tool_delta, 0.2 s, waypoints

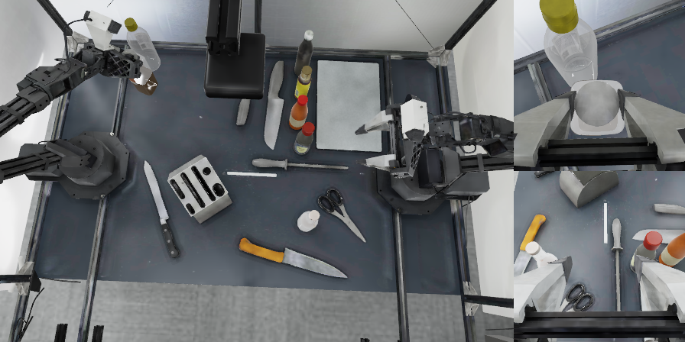R 230 739 257, -81 58 3, 4 0 100, 62. L -352 862 560, 29 72 63, 91 0 -42, 40. Camera 1037, 0 96 26, 100 0 0

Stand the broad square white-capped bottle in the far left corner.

L500500500500500500522
